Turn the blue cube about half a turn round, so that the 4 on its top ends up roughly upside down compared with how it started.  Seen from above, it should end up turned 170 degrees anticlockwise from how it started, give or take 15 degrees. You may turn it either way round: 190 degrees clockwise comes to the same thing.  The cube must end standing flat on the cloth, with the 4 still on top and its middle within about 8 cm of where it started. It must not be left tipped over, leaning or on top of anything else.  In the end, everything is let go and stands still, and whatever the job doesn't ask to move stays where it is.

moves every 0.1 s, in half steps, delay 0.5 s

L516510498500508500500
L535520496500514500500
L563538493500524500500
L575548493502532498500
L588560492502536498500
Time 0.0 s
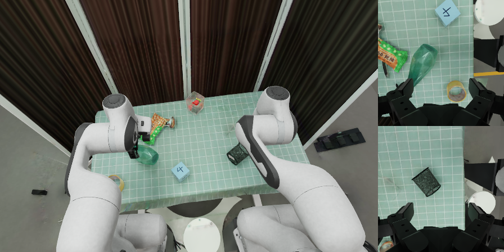C561 R563727357499600498505498400085e571642239 L439726352500600499504499400085e445642233

L591568493500540498500
L593578493500542500500
L591580497500542500500
L581586495500540498500
L575590495500540498500
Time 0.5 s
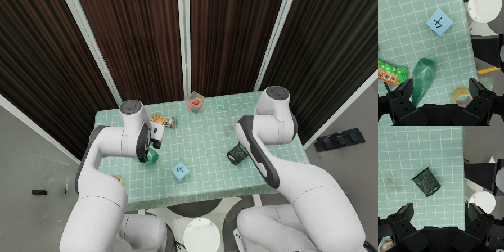C561 R563727357499600498505498400085e571642239 L455736349500600500480500402085e443641236

L557592497500538498500
L547590497500534498500
L526574503500528498500
L518562502502522498500
L506542501502516500500
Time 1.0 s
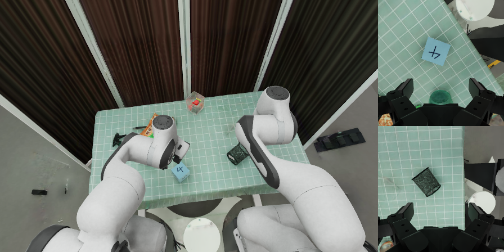C561 R563727357499600498505498400085e571642239 L477757347500600499444499417085e442637249

L502532500502512500500
L500514502
L502504502
L500500502
hold
